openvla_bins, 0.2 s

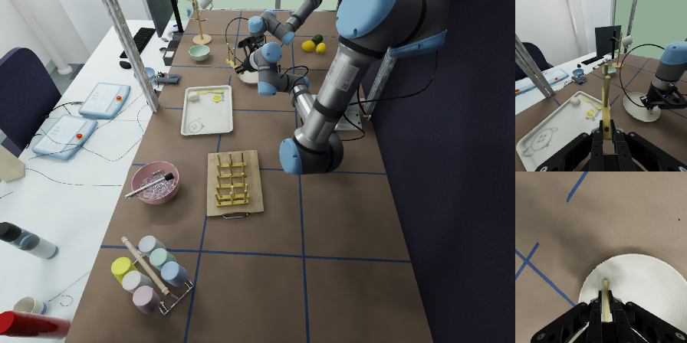R 21 -620 1631, 11 51 85, -81 54 -22, 16. L -82 -499 1278, -45 -14 88, 80 -50 34, 18. Camera 1015, -1 -57 -82

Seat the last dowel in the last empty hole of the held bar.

128 129 130 128 128 128 46 128 128 128 128 128 128 1
